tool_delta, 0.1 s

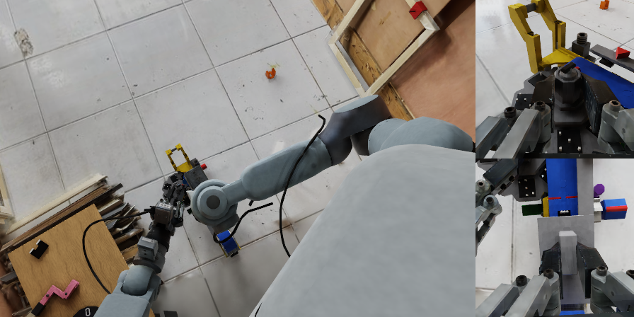R -80 1058 209, -10 98 15, 86 1 52, 14. L -167 1074 274, 23 34 91, 97 1 -25, 23. Camera 1181, 0 95 32, 100 0 0

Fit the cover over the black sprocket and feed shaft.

R500500500500500500486 L500500500500500500477
